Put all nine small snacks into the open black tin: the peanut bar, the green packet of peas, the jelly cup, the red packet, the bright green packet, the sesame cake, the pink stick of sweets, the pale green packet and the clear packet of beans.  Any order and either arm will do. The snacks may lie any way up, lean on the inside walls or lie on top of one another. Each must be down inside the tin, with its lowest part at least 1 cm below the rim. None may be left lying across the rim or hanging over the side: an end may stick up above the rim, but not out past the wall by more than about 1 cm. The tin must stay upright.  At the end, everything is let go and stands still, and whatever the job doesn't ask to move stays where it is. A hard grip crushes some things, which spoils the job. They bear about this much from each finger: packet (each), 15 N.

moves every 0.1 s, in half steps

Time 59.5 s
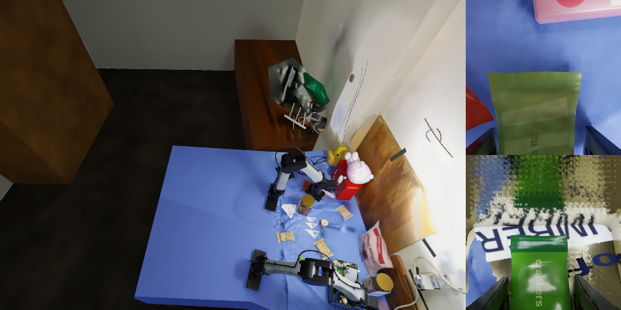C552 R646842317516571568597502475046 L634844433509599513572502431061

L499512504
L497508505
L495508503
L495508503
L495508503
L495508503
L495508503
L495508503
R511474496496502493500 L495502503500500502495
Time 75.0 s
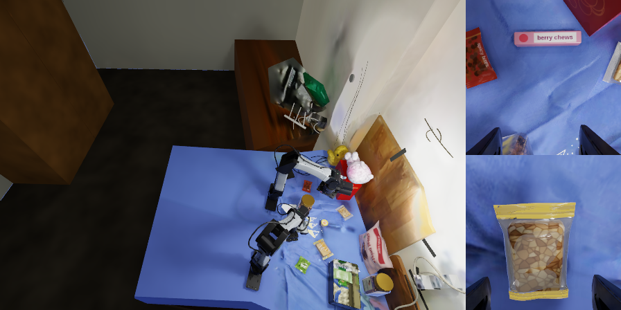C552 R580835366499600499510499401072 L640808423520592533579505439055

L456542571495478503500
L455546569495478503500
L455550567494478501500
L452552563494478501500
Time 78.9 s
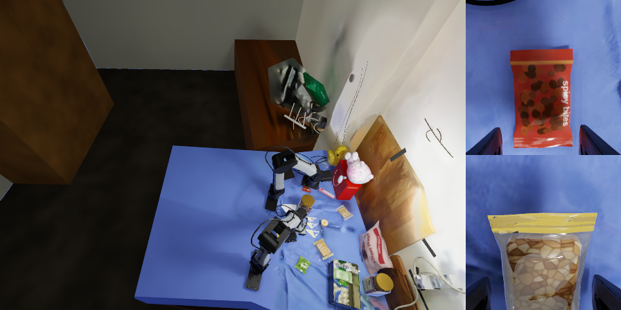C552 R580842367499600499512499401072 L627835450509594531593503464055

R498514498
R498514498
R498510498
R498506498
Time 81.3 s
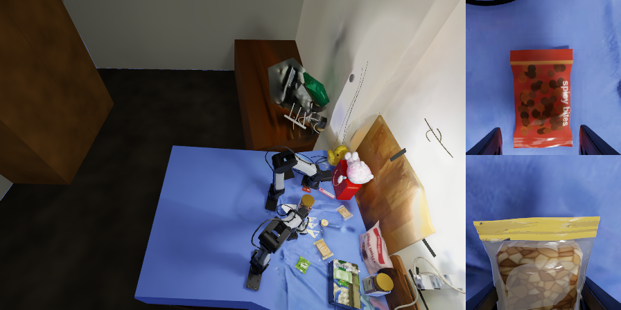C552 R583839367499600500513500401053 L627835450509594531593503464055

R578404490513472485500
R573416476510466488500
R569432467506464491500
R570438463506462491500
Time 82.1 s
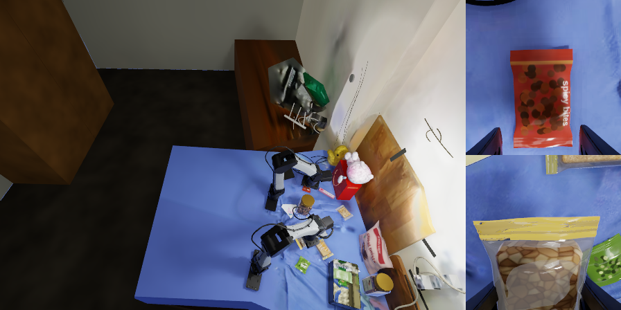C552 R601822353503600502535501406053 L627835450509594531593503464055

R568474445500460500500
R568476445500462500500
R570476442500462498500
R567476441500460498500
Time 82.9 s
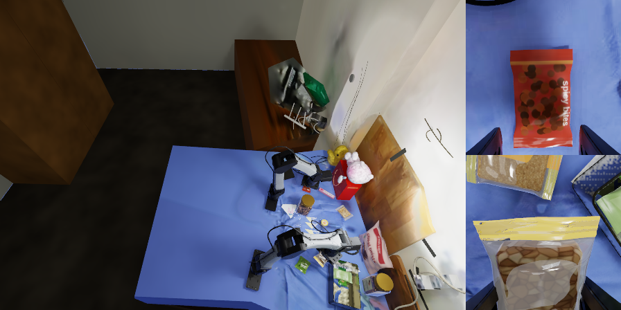C552 R620816330497600500561502421053 L627835450509594531593503464055

R563492430498460502500
R563490430498460500500
R565492429500460500500
R562496428500460500500
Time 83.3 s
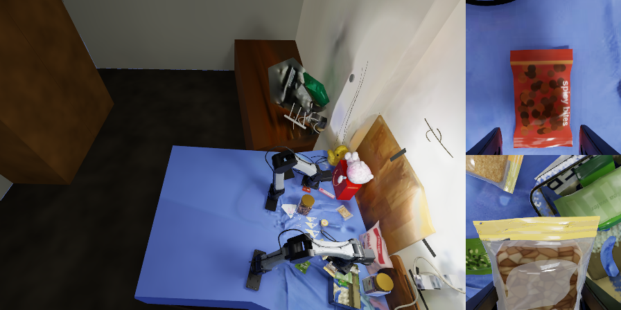C552 R629815319494600500573504432053 L627835450509594531593503464055

R564500425500460498500
R560504426498460498500
R552520428500458498500
R544536429500458498500
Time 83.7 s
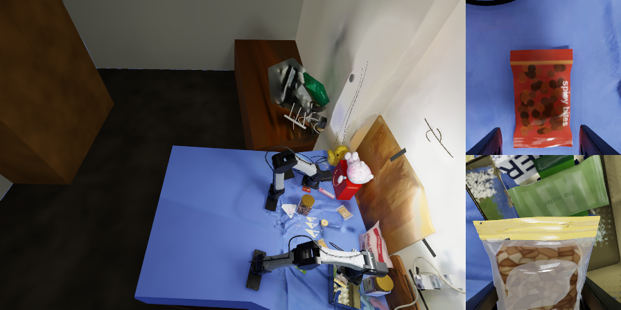C552 R637817308494600499583504445053 L627835450509594531593503464055

R537546431500458498500
R528560441501462496500
R520568449501464494500
R503572458502468500500
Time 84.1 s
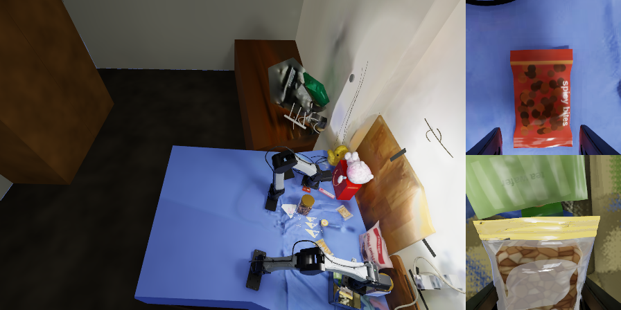C552 R642826298498600498591501458053 L627835450509594531593503464055

R492558473503474505500
R494552481503478504500
R495554487504482501500
R491554488505484503500
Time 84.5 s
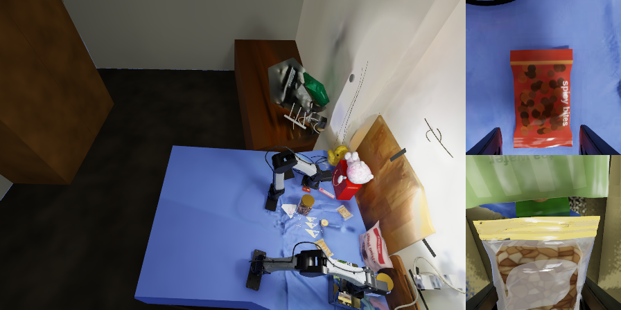C552 R641833296498600497594501466053 L627835450509594531593503464055

R491544488505488503500
R494538491504490501500
R494536493505492503500
R493532495505492503500
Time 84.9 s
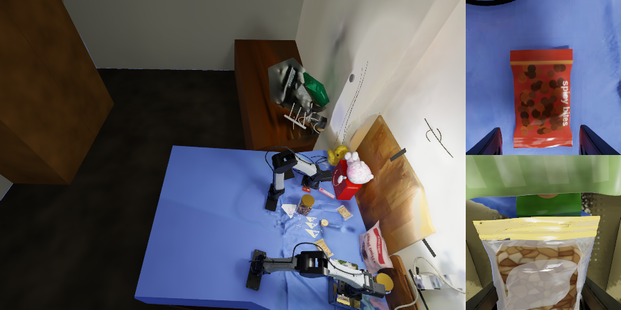C552 R640837294498600497596501470053 L627835450509594531593503464055

R497532495504492501500
R495534495505492503500
R495532495507494503500
R497528495507494503500
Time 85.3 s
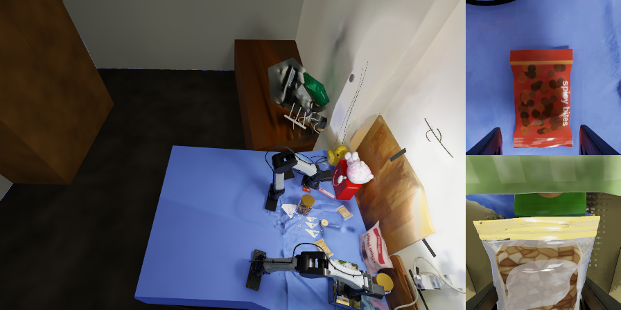C552 R640840293498600498596501473053 L627835450509594531593503464055

R495524497505496503500
R496520499504496501500
R498518500
R498516500
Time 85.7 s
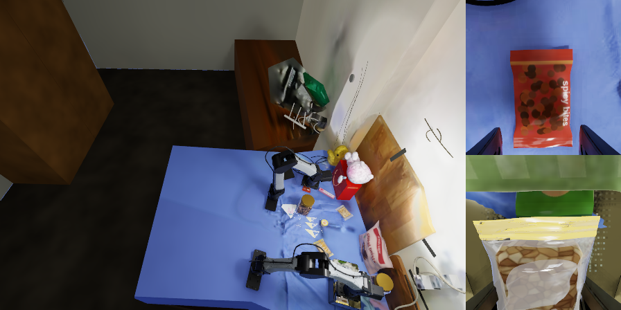C552 R640841293498600498597501474053 L627835450509594531593503464055

R500512500
R498512500
R498512498
R498508500
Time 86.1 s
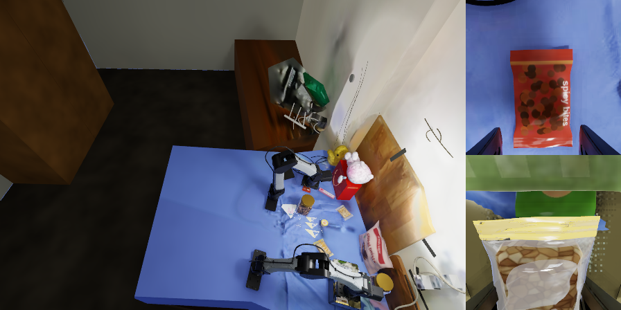C552 R640842293498600499597501475053 L627835450509594531593503464055

R498506500
hold
hold
hold
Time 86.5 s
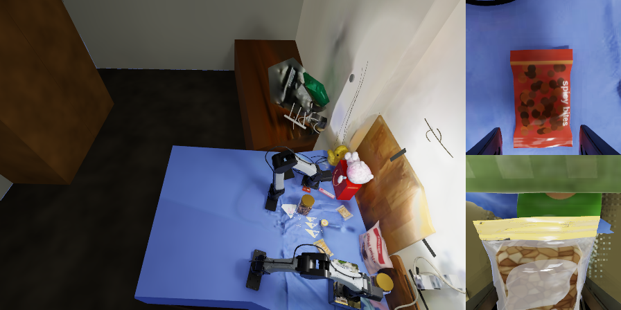C552 R640843293498600500597502475053 L627835450509594531593503464055

hold
R502498500500500500509 L503516505500500500513
R502498500500500500509 L504528511500500500513
R502498500500500500505 L499538515499500504506
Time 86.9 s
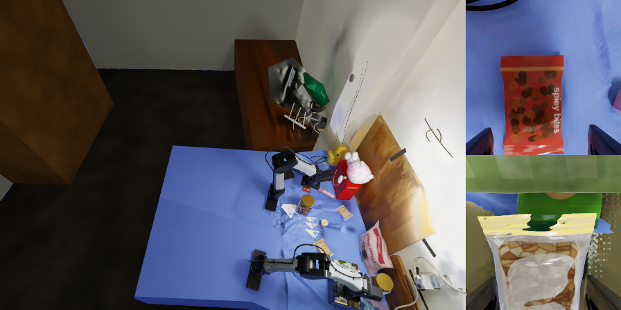C552 R640843293498600500597502475061 L629835451513594532594499465067

L493540514498500509500
L492536510498502511500
L493532508498502509500
R504498499 L493530506498502509500
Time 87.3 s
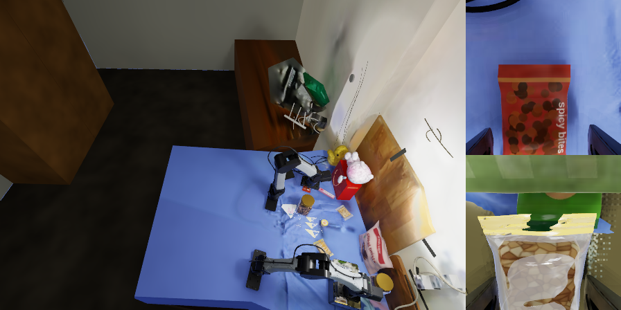C552 R640843293498600500597502475061 L629839453512594532594500466067

R504498499 L493530506498502509500
R504496499 L493528504498504509500
R506496499 L493528504497504507500
R504496499 L492524502497504507500
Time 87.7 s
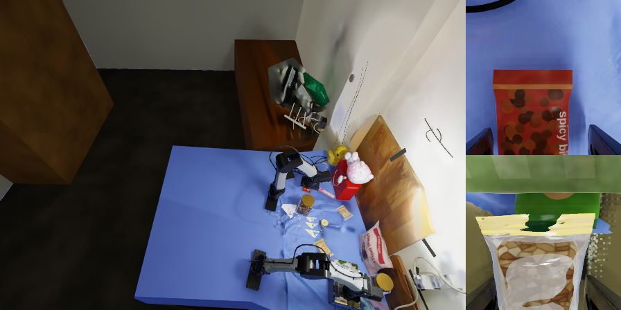C552 R640843293498600500597502475061 L630842453512594532594500466067

R502496500 L490520500498504509500
L489516498498504509500
L492514500497504507500
L492514500497504507500
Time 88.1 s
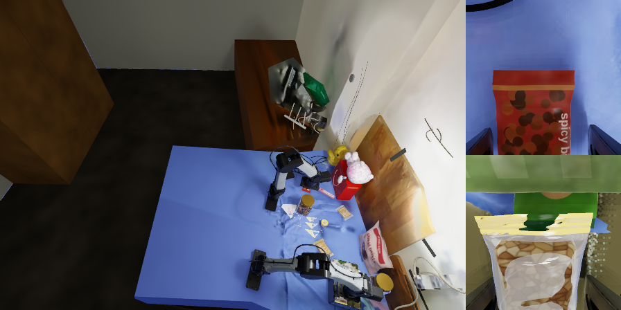C552 R640843293498600500597502475061 L630843454511594532594501466067

L492514500497504507500
L491512498497502507500
L495508497
L498504498
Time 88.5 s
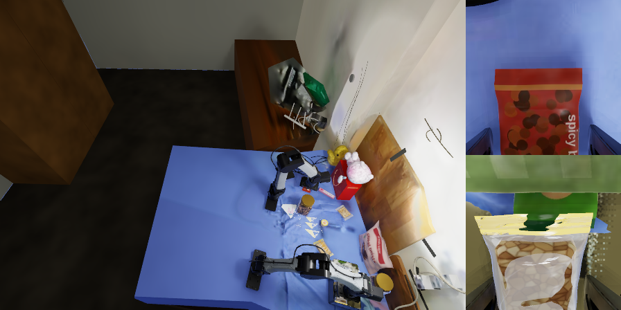C552 R640843293498600500597502475061 L629844454509594532594503465067

hold
hold
R514474497499502494500 L500498498500500500495
R527448494498504488500 L500496498500500500495
R528434496499504488500 L500496498500500500494
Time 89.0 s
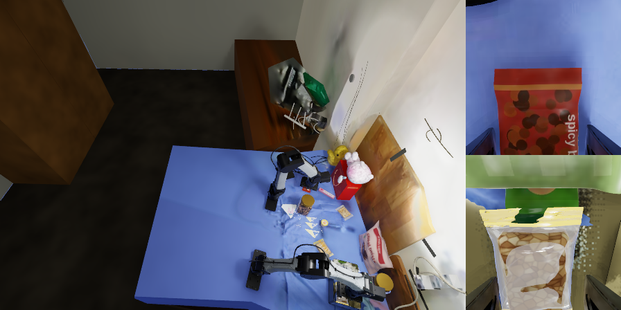C552 R642839293501600499597499475061 L629844453509594532593503465062

R520432500500506492500 L500496500500500500494
R509432504501508496500 L500496500500500500494
R508432507503510495500 L500496500500500500494
R499428513503514495500 L500496500500500500494
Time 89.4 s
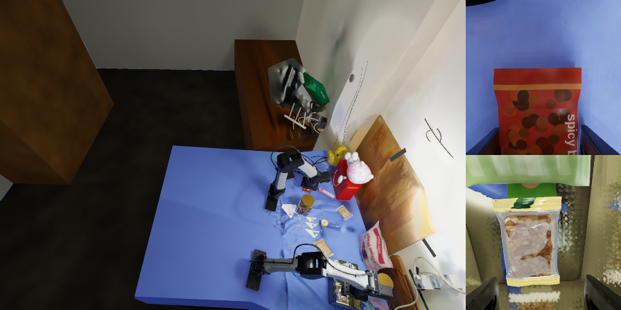C552 R643828293501600500596499473061 L629844453509594532593503464054

R492420518505516495500 L502496500500500498494
R479424527505518495500 L502496500500500498494
R472424532504518491500 L502496500
R459434539504518491500 L502496500
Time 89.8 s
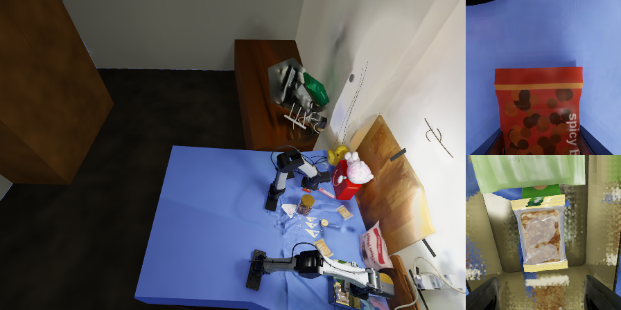C552 R640820295502600503594499466061 L629844453509594531593503464049

R442452545507518496500 L502496500
R437476550508518500500 L518472496501506494500
R441490551508516500500 L535446491501514487500
R441496551506514501500 L557424488504520479500
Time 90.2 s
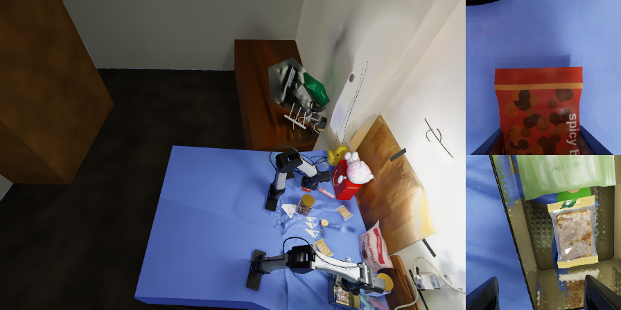C552 R630817300501600506591502459061 L629841453510595531593502462049

R455494540504512499500 L557432490504516479500
R459494537504510497500 L550432477503524485500
R457498538504512497500 L541430463504534491500
R457498538504510499500 L545430460504536489500
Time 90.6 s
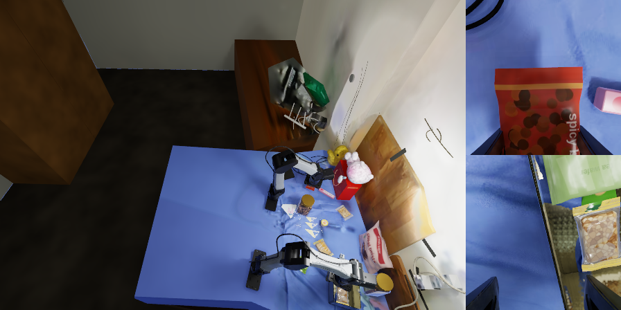C552 R624817305501600508589503454061 L634831450519594530588498452049

R452500543505510497500 L548424455503538485500
R448502546505512495500 L544426448503540487500
R437506550505514497500 L544424438501544487500
R437506552505514497500 L545424433501546487500
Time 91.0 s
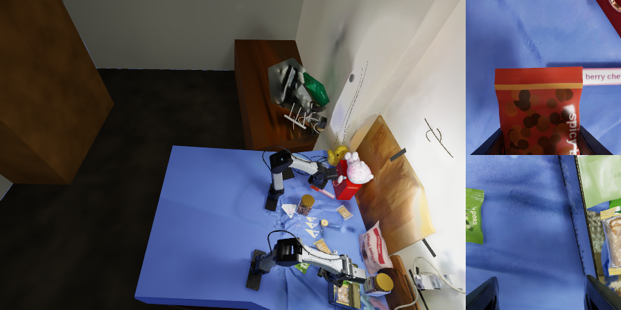C552 R616818310503599510587502450061 L638822443528592526576495435049

R437508552505514497500 L542430428501548487500
R437512550505514497500 L541434422503548487500
R437514550505516497500 L540440418504548489500
R437518548505516497500 L539444414502546491500
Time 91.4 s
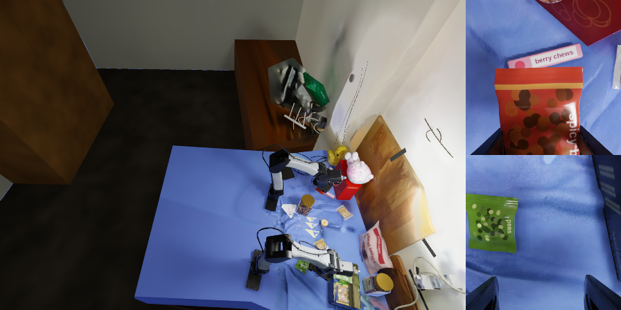C552 R607820317506599511584501445061 L643813432537591519558493419049

R439524550506516499500 L539454412503546493500
R440528547506516499500 L540464410503546495500
R450540543504514499500 L536478407504546499500
R457550538504512499500 L533484405504546499500
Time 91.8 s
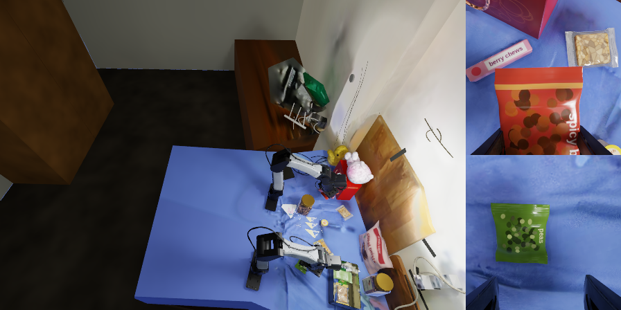C552 R600824323509599512581500441061 L647809420542590512540493409048

R472562530502510502500 L528484402504548497500
R480568523503508504500 L526484400504548497500
R485548515503506504500 L524482399503548495500
R480532510502504508500 L523482397503548493500
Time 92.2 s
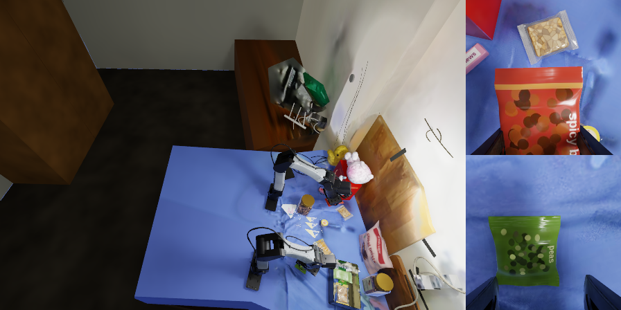C552 R599833325511599513579499439061 L650807405543590502514496401048

R482518510501502506500 L519486396503548493500
R484514510 L515488395503548493500
R484516510 L508496394503548495500
R484514510 L506500392502548498500
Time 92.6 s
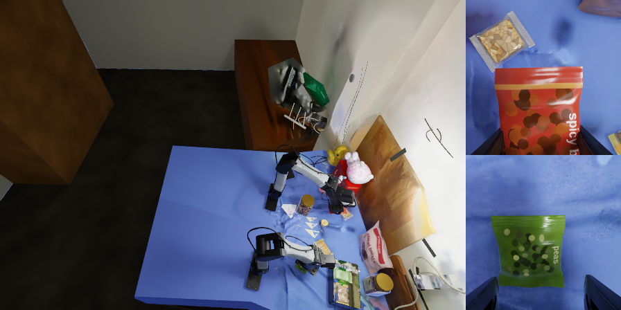C552 R599833326510599513579500438061 L651807393544590495493498400048

R487510507 L502504393502550500500
R495504505 L500506392502550500500
L499502390501550496500
L501500389499550496500
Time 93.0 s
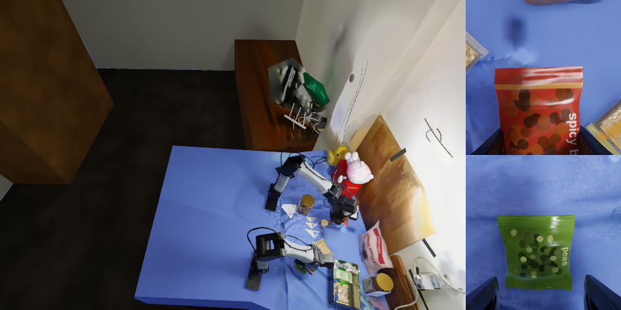C552 R597835327509599513578501438061 L650809377540591486467500406048

L501496389499550494500
L503494389499550494500
L498494386497552495500
L498494386497552495500
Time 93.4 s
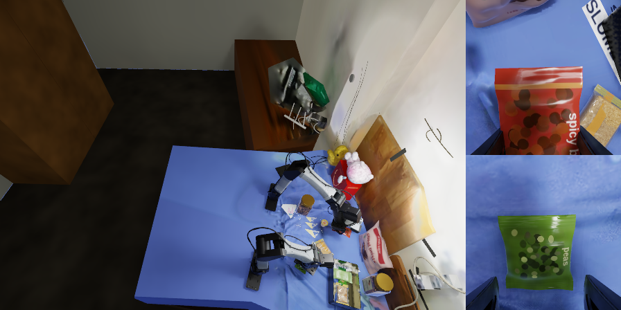C552 R597835327509599513578501438061 L650810362536590478445501416048

L496496386497552495500
L494498385497552495500
L490502386497554496500
L489504388497554496500
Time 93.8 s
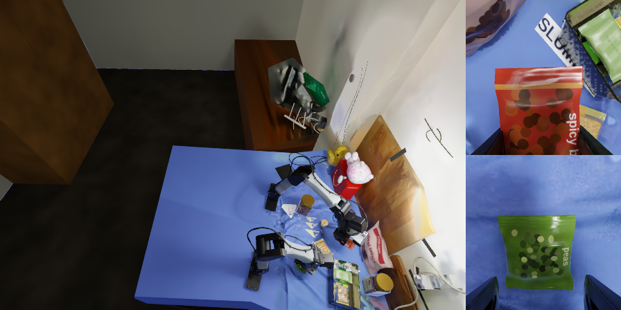C552 R597835327509599513578501438061 L650810347531590469427502432048

L487508388498556498500
L485510389498556498500
L481514390496560499500
L479518390495560497500
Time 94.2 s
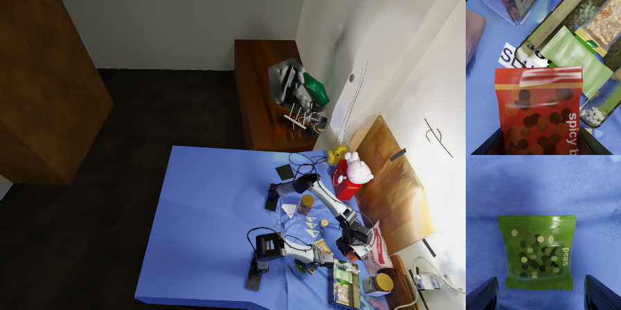C552 R597835327509599513578501438061 L650811335523590463413502450048

L476526395494562499500
L475532399494562499500
L473544412494564499500
L475550419494564499500
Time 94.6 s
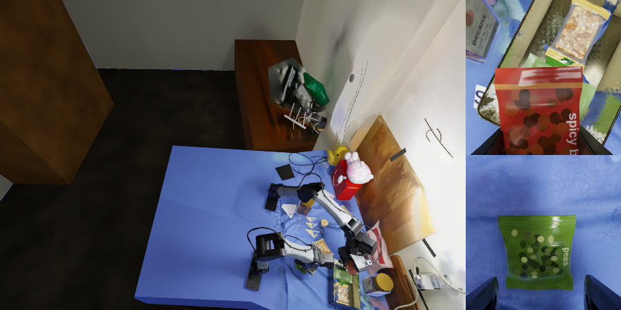C552 R597835327509599513578501438061 L649817321511589456402502480048

L475558438494562501500
L475560450494556501500
L478552462494548501500
L484542471492540502500
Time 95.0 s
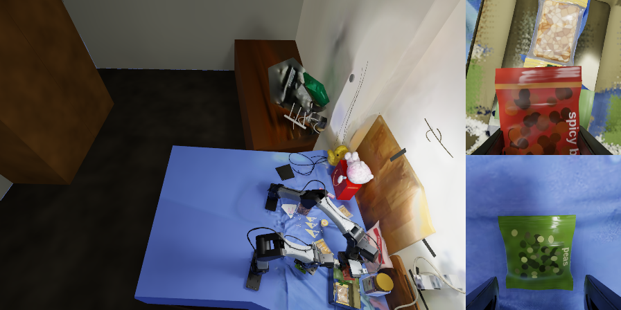C552 R597835327509599513578501438061 L647825316499589455400501504048

L487538476493534504500
L488534480495528503500
L490530482495522503500
L495526485495518503500
